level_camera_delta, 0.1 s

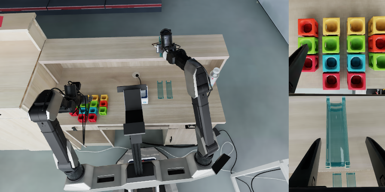R 103 769 788, 1 51 86, 100 1 -1, 61. L -403 949 542, -1 76 64, 100 0 0, 105. Camera 1108, -2 87 50, 100 2 0

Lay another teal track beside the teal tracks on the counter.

R495501508500501500501 L500500500500500500501
